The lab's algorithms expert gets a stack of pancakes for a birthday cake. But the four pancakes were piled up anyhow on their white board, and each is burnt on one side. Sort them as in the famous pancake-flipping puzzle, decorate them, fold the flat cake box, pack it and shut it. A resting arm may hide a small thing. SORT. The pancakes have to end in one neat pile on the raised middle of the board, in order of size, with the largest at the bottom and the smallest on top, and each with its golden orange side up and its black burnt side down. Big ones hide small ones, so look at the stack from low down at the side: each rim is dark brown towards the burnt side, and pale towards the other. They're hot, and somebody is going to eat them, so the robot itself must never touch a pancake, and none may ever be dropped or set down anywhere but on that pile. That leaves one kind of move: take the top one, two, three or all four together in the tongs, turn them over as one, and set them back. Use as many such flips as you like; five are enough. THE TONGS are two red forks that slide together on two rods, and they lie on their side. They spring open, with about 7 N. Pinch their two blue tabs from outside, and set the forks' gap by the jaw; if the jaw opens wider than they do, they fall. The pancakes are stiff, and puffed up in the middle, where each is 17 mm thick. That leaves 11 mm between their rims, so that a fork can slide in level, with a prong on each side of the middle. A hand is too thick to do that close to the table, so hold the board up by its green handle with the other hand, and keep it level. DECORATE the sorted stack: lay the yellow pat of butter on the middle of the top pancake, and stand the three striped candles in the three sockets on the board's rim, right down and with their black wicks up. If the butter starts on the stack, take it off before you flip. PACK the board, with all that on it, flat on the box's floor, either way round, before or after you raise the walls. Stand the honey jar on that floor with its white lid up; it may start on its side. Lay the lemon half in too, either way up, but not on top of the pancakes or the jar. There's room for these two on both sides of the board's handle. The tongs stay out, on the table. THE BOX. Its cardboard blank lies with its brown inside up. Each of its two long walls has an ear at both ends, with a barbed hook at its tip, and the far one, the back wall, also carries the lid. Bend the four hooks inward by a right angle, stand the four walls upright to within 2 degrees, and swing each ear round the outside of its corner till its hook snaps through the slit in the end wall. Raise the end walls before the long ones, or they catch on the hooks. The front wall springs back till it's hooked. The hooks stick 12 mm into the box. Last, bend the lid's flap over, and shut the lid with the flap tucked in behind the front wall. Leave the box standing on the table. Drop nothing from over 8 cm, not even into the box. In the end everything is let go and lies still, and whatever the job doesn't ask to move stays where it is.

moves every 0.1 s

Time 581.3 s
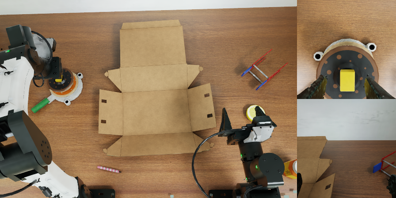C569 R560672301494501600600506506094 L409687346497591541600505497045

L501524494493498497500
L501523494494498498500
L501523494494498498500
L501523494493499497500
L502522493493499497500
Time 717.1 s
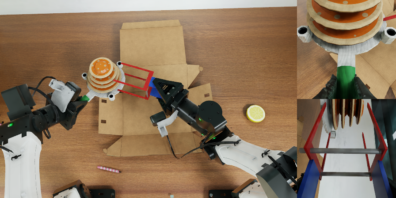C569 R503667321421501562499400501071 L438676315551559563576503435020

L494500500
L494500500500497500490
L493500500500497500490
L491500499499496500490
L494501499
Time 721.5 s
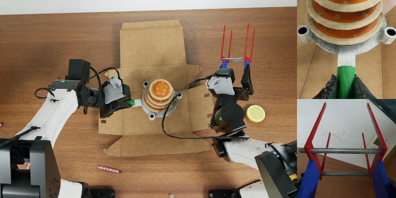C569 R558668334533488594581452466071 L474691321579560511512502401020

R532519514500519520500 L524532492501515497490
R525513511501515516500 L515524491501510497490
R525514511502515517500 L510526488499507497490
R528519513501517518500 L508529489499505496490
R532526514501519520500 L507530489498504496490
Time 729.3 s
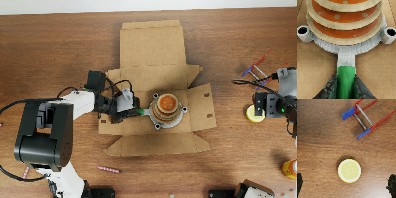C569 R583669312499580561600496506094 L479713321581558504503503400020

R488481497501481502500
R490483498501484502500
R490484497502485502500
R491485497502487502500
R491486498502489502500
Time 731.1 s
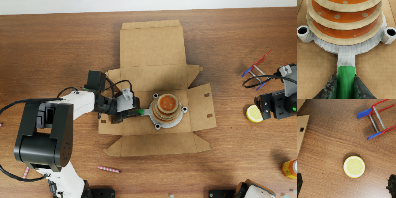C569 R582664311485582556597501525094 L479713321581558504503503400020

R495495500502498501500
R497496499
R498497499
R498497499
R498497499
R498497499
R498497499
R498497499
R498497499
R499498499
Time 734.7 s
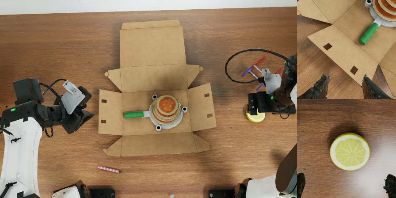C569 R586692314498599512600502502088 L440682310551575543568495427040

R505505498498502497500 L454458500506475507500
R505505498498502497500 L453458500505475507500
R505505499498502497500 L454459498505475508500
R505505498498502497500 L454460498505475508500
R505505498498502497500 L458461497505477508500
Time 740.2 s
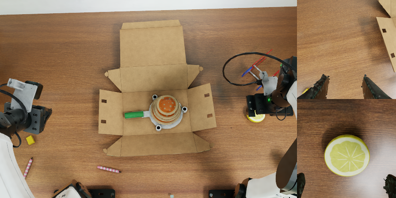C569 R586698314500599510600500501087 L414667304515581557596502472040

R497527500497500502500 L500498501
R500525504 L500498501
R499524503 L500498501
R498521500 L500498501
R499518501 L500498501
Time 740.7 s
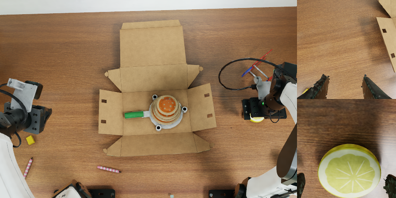C569 R586706314500600509600500501087 L414667304514581557596502472040

R500513501 L500498501
R499512500 L500498501
R500511501 L500498501
R500511501 L500498501
R499509500499501501495
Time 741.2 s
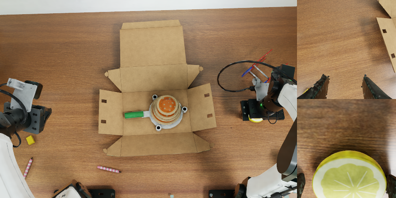C569 R586709314500600509600500501086 L414666304514581557596503472040

R499507500499501501495
R499507499499501501492
R498506499499501501492
R498507499499500502492
R497506499499500502492
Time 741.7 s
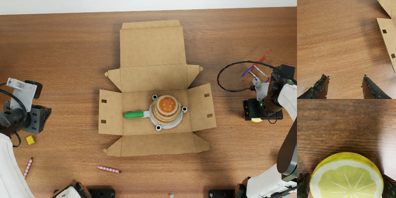C569 R586710315501600510600499501072 L414666304514581557596503472040

R497506499499500502492
R497506499499500502492
R497506499499500502492
R497506499499500502492
R497506498498500502492
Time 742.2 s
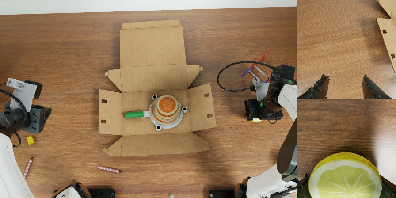C569 R586710315501599510600499501063 L414666304514581557596503472040

R497506498498500502495
R498506498498500502495
R500502501500501501506
R503499504501501500500
R503499504
R503499504
R503499504
R503499504
R503499504
R502499504
R502499504
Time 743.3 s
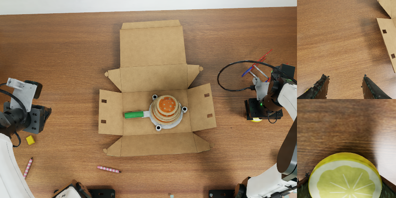C569 R586710315501599510600499501063 L414666304514581557596503472040

R501499503
R501499503
R501499502
R501499502
R500499502
R501499502
R501499502
R500499502
R500499502
R501499502
R502484505503501500500
R503469509505500500500
R503460510506500500500
R504455510507500499500
R494464518505501498500
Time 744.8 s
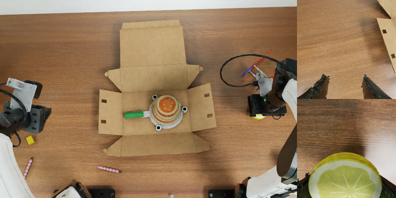C569 R587702317500600510600500501063 L414666304514581557596503472040

R485475525503502498500
R476479530504503498500
R472481529503504498500
R472479527504506498500
R483482520504506498500
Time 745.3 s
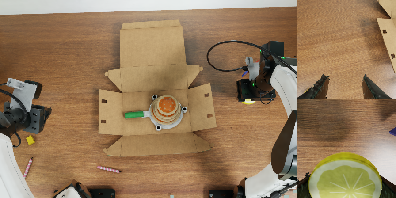C569 R576695328500599514600500500063 L414666304514581557596503472040

R482482517504506499500
R478480518503506499500
R470477523504505499500
R479481518504504498500
R479482514504505499500
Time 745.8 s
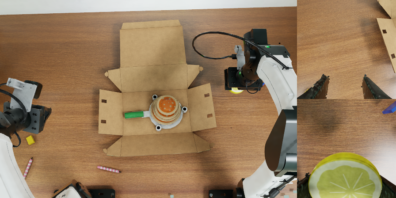C569 R565690335499598518600501496063 L414666304514581557596503472040

R476481513504506499500
R468477517505505499500
R477481513504505499500
R477482511503505499500
R474482510503506499500
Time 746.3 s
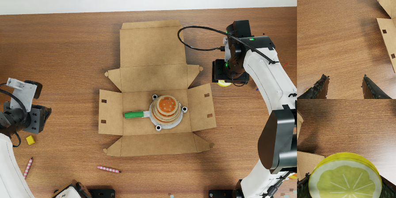C569 R554686340499598520600503493063 L414666304514581557596503472040

R465480513504505500500
R475483509504504500500
R475484507503505500500
R471484506503506500500
R462483507504505500500
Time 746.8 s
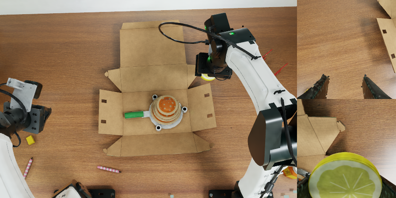C569 R540682343497597523599505490063 L414666304514581557596503472040

R473486505503505500500
R474488503502505500500
R471489502502506500500
R462489502502505500500
R472490501502504500500
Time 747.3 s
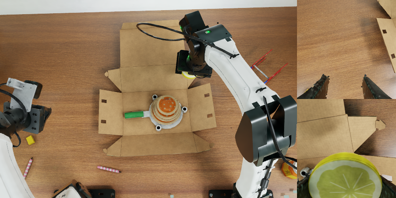C569 R525680343495597523599508488063 L414666304514581557596503472040

R474493500501505499500
R471494498501506499500
R462496497501505499500
R472495497501504499500
R475498496501505499500
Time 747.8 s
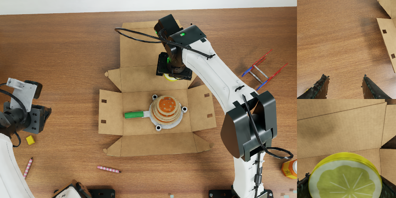C569 R511681342495598521598508485063 L414666304514581557596503472040

R473501496500506498500
R465504493500505498500
R474502494500504498500
R477504492500505498500
R476505493500505497500
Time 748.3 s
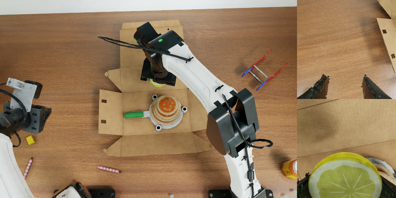C569 R499686339497599517598506481063 L414666304514581557596503472040

R469509490499505497500
R476507491500504497500
R479509490500504497500
R481509491500504496500
R479512489500504495500
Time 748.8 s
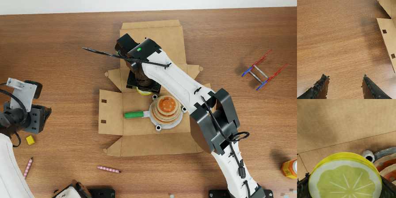C569 R487693334500599512597502478063 L414666304514581557596503472040

R481511490500503496500
R486508492501503496500
R491504495501503496500
R493503496502503496500
R494503497502502497500
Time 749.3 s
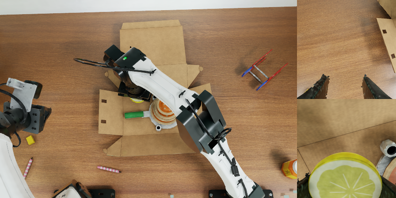C569 R481699330504600508597498476063 L414666304514581557596503472040

R495501498502501497500
R495500499502501498500
R497497500503501498500
R499495500503500498500
R500494501503500498500
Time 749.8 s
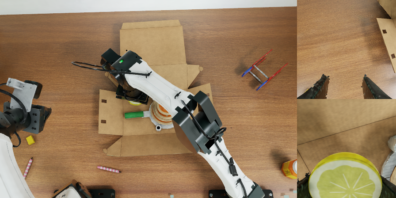C569 R479701329505600507597497475063 L414666304514581557596503472040

R501489502503500499500
R502485502503501500500
R502485502503500500500
R502486503503500500500
R502486503503500500500
R502486503503500500500
R501486503504500500500
R501486503504500500500
R501486503504500501500
R501486503504500501500
R501486503504500501500
R502486502503500500500
R502486502503500500500
R501486503504500501500
R501486503504500501500
R497492502505500502500
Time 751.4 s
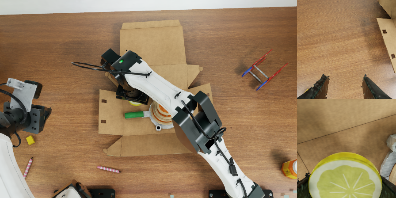C569 R479701328506600507597496474063 L414666304514581557596503472040

R494499501505500503500
R492504499506500503500
R491503496506500503500
R494496495505500502500
R498488497504500501500
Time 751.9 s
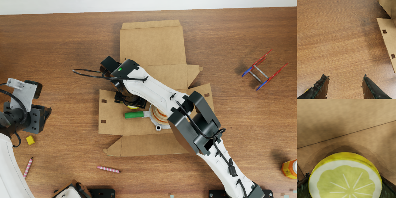C569 R477709328503600509597499475063 L414666304514581557596503472040

R499483501504501501500
R499482502505501502500
R499482502505500502500
R500482502504500501500
R500482501504500501500
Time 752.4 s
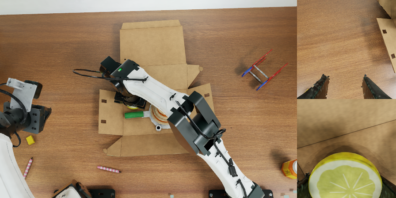C569 R476709328503599510597500474063 L414666304514581557596503472040

R499482502504500501500
R499482502505500502500
R499486502504500501500
R501491500503500499500
R501491500
R501494500
R502497500502500499500
R503499499
R503502498501500498500
R504505497500500497500
R504507497500500497500
R504507497500500497500
R504507497500500497500
R504507497500500497500
R504507497500500497500
R504507497500500497500
R504507497499500497500
R504506497
R504506497
R504506498
R504506498
R504506498
R504506498
R503506498
R503506498
R503506498
R503506498
R503506498
R503506498
R503506498
R502503499500500499500
R500499500500500500500
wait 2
R501503499
R502506498499500499500
R502506498
R502506498
R502506498
R502506498
R503506498
R502506498
R502506498
R502506498
R502506498
R502506498
R503506498
R502506498
R502506498
R502506498
R501502499 L507502492497506505500
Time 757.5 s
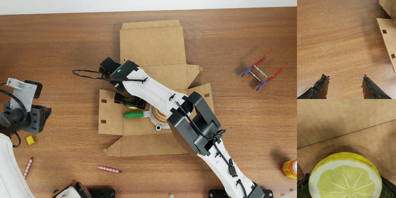C569 R476709327504599511597499474063 L414666304514581557596503472040

R500499500500500500500 L514504485494512510500
R500499501500500501520 L519507479492517515500
R500499500500500500520 L519509478491520518500
R501485501501500501511 L515512479490519517490
R499470503501501502500 L512514479489517516490
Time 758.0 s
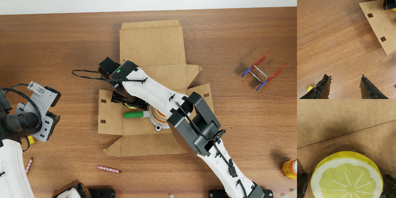C569 R476708327504599511597499474081 L422665299513586549587514452033

R497460505503501503500 L509515481490514514495
R494446511505500506500 L511514479490516515500
R495440512506500506500 L513515476488518516500
R501435511507499506500 L513514477488517516500
R506433511508499506500 L510514479489515516500
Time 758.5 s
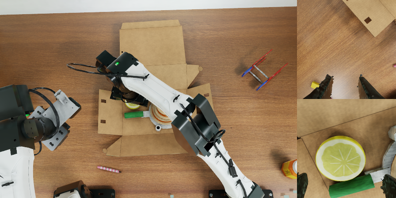C569 R477699326506599509596496474081 L429667294510592538572520433031

R509435509509498506500 L506513481491511514500
R515431510511497507500 L504513481491510514500
R522430509512496507500 L504512482491510513500
R531433505511495504500 L505512483491510513500
R527448503508496503500 L501511486493507511500
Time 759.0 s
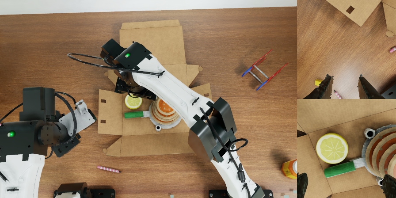C569 R484681326504599516597500477081 L435668290503596529553523419031

R530456501508495502500 L501511486493507511500
R534459500508494502500 L503512484493508512500
R539454499510494502500 L505513483492509513500
R527456504511495504500 L500510486494505511500
R529458503511494504500 L499511488494505512500
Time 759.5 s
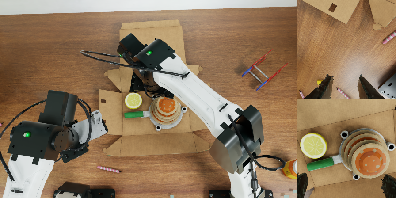C569 R497673324504598521598500482081 L440670286497597524539523411031

R534464501510493503500 L501513487494506513500
R542463499510493502500 L503515485492509514500
R532464501510494503500 L499513489494505512500
R531466500511493502500 L499513490494505512500
R535470498511492502500 L501515488494507513500
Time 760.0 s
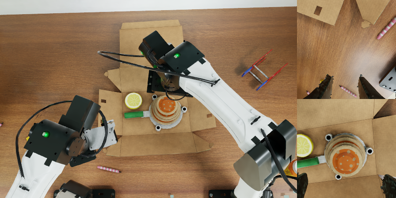C569 R510667322502596527599501488081 L445673283490598519524521405031

R543470497511492501500 L503517486493509514500
R533470499510493501500 L499514490495505512500
R532472497510492502500 L499515490495505513500
R536477496510491502500 L501518488495508514500
R541477493510491503500 L503520487494510515500
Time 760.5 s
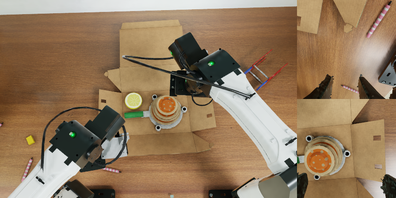C569 R526664320501594535600501494081 L450678279482597514508516402031

R541475493511490503500 L503521488495509515500
R539477492510488503500 L503522489496509515500
R539480492510488502500 L504524489496510514500
R524483494508489502500 L500517493498506511500
R524484494509488502500 L502519493498507510500
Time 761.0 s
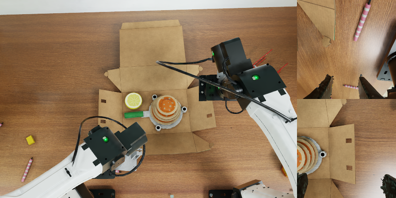C569 R543661318499591542600501501081 L455685275472595510492508401031

R528485494509488502500 L505524491497508511500
R537484492510488502500 L506530487495510513500
R523482494509489502500 L501522490496507510500
R521484494510488502500 L500521491497506509500
R526486494510487502500 L502523491497507509500
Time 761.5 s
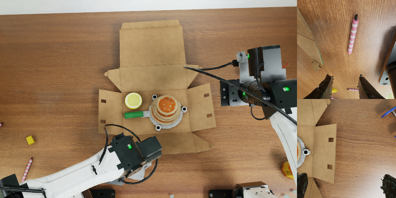C569 R558661315497588547600500507081 L460694272464593509480502402031

R532486493511488501500 L502527490496509511500
R531486493512486501500 L497519492497506509500
R527487494512485501500 L493510494499503506500
R522487495512485500500 L492505496500501504500
R511485498511486500500 L493504497500500504500
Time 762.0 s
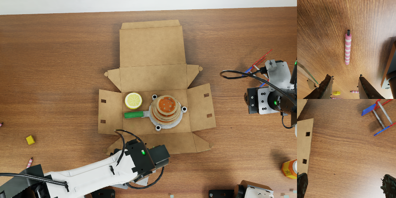C569 R574663312493585552599500513081 L463699271460591509474499403031

R507486499510487501500 L493504498500501504500
R506487500509489501500 L492504499500501504500
R507489500509490501500 L491504499500501504500
R505491501508491501500 L491504499500501505500
R503491501507492501500 L491504499500501505500
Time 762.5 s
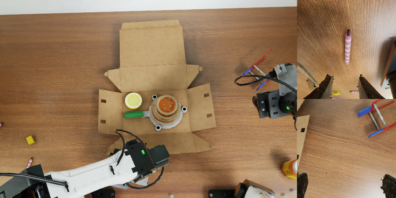C569 R579663311490583554598500520081 L462699271460591509474499403031

R502491502507493501500 L491504499500501505500
R502491502507494501500 L491504499500501504500
R500490502506495501500 L491504499500501504500
R498489502506496502500 L493503500500501503500
R495491502505496502500 L495502500500501503500
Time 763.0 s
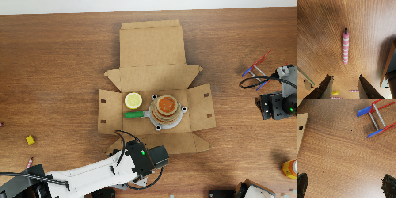C569 R581664310487583555597500523081 L462699270459591509474498403031

R493493502504497503500 L495502500
R493493502504497503500 L495502500
R494491502504497502500 L495502500
R495489503505498502500 L495502500
R496489503505498502500 L495502500
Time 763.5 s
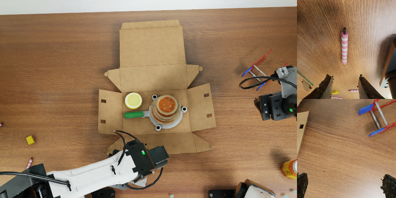C569 R581665310487583554597501523081 L461700270458590508474497403031

R496489503505498502500 L497501501
R495489503505498502500 L498500502
R495488502505498502500 L499500502
R496488502505498502500 L499500502
R496488502505498502500 L499500502
R495488503505498502500 L499500502
R495488503505497502500 L499500502
R496488502506498502500 L499500502
R496488502506498502500
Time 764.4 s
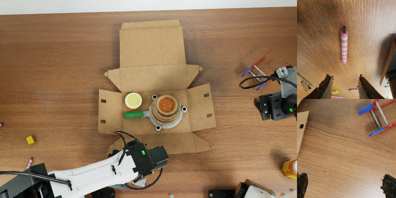C569 R581666310486583553597501523081 L461700270457590509474497404031

R495488502506498502500
R495487503506497501500
R495486503506497501500
R496486503506498501500
R496486503506498501500 L498512502
R496486503506498501500 L497521503500501501500
R496486503506498501500 L495519502500501503500
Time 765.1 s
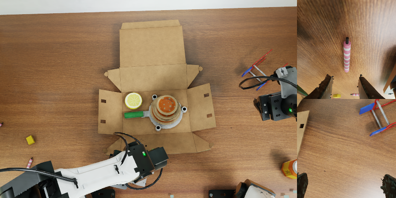C569 R581666310486583553597501523081 L461704271457590510473498404031

R496486503506498501500 L495516501
R496486503506498501500 L497515502
R497486503506498501500 L497513502
R498487502505498500500 L497510501
R499490502504499500500 L498508501
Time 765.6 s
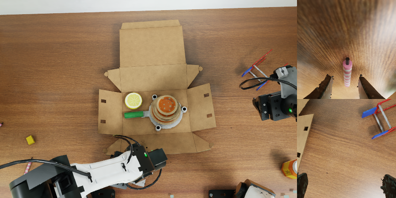C569 R580665310484582555597503525082 L460711271456589511472498404031

R500491502503499499500 L499506500
R500491502503499499500 L499506500
R500492502503499499500 L499507500
R500492502503499499500 L498507500
R501492502503499499500 L497506499
R501492502503499499500 L497506499
R501492502503499499500 L497506499499500501495
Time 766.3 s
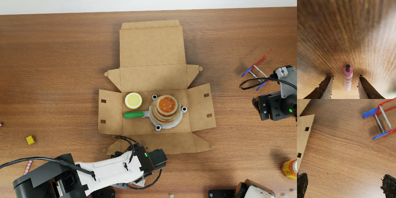C569 R580665310483582555597503525082 L460712271456589511472498404030

R501492502503500499500 L497506499499500501495
R501492502 L498506498499499500490
R501492502 L498506498499499500490
R501493502 L499506498498499500490
R501493502 L499506498499498500491
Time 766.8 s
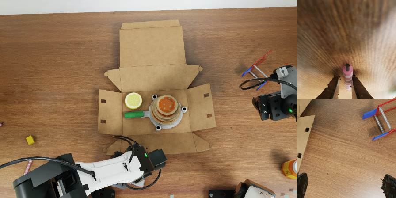C569 R580665310483581556597503525082 L459712271455588512470497405014

R501493502 L500506498499498499492
R501493502 L500506498499498499494
R501494502 L501506498499498499495
R501495501 L501506498499498499495
R501497501 L501506498499498499495
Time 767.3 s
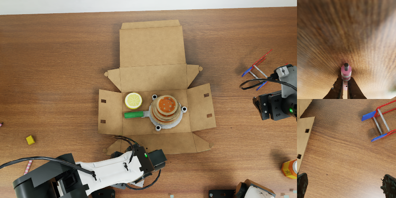C569 R580664311484581557597502525082 L459712271454588512470497405007

R501497501 L501506498499498499495
R501498501 L501506498499498498505
R501498501 L503506497499498498500
R501498501 L504505496498498497500
R501498501 L504505497498497497500
R501498501 L504505497498498497500
L504505497499498497500
L504505497499498497500
L504505498499498497500
L504505498499498497500
L504505497499498497500
L504505497499498497500
L504505498499498498500
L504505498499498497500
L504505498499498497500
L504505497499498497500
L504505497499498498500
L506493499499498496500
L509481500500497495500
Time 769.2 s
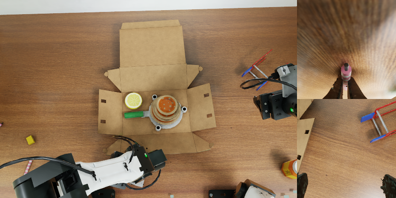C569 R580663311484580558597501525082 L459711271454588511470497405007

L511473501500498494500
L512467502501498493500
L513464505499497490500
L514461508498497487500
L517454515496498481500
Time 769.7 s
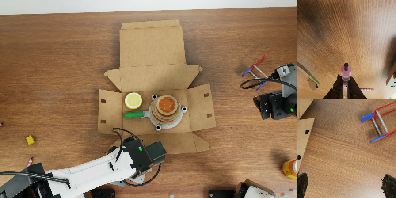C569 R580663311484580558597501525082 L460698273459591510473498404007

L518448519495500478500
L521454524495502474500
L522462526495505472500
L521473525493506473500
L522479524492507473500
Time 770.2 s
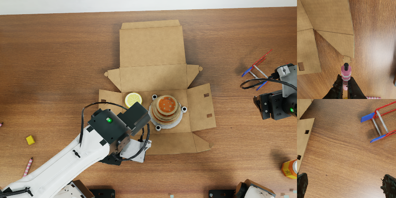C569 R580663311484580558597501525082 L463684285486599504477501403007

L524483524492507471500
L526485525492507470500
L527488525493507469500
L529489525494507468500
L529491525494507468500
